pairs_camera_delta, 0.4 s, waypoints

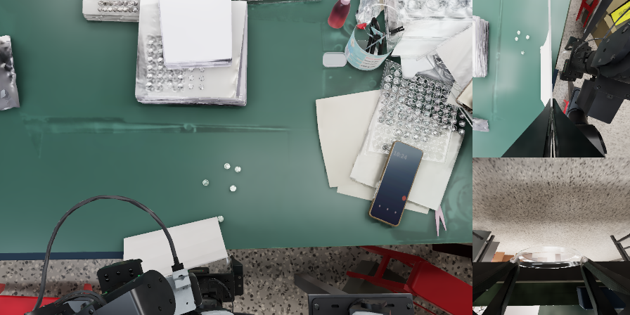R -56 231 809, -2 -33 94, -100 3 -1, 92. L -135 193 593, 19 -5 98, 26 97 0, 1. Camera 797, 0 -23 -97

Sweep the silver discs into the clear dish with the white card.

R: position x=+0 y=+0 z=+0 grip=-5 | L: position x=-25 y=+21 z=-2 rotation rx=-0.6 ry=+2.2 rz=+13.7 grip=-1
